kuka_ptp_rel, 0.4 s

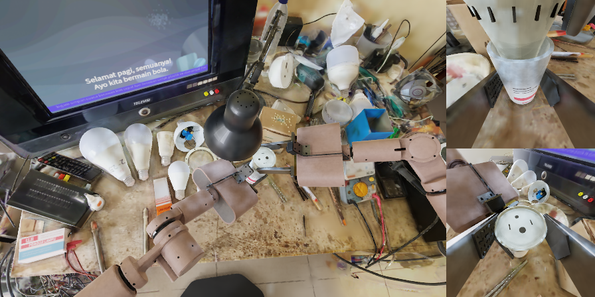R joints -64 69 66 -84 76 67 -61, 496 -83 123, 23 81 -54, 96 -26 1, 58. L joints -101 -96 146 -81 -12 29 7, 493 -81 45, 45 -77 -46, -86 -51 1, 50. Camera 263 118 683, 43 -16 -89, -13 -99 11

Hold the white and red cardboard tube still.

R: PTP_REL {A1 -0.10, A2 0.03, A3 -0.25, A4 -0.25, A5 -0.31, A6 -0.06, A7 0.34}
R: GRIP(51.2)
L: PTP_REL {A1 0.00, A2 0.00, A3 0.00, A4 0.00, A5 0.00, A6 0.00, A7 0.06}
L: GRIP(46.7)
